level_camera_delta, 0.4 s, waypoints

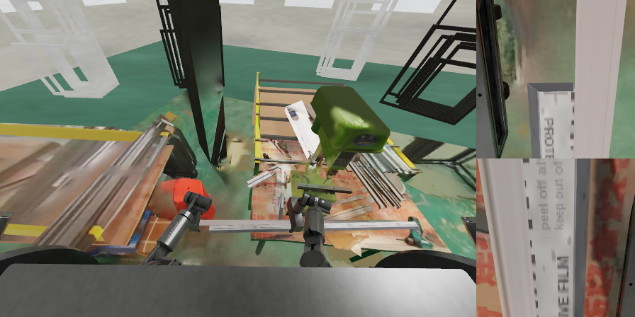R 321 980 381, 0 100 0, -1 0 -100, 96. L -224 981 382, 0 100 0, 1 0 100, 96. Base. Camera 1094, 1 73 68, 100 -1 0

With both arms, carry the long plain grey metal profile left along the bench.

R500500500500500500501 L500500500501500500500 B518509501
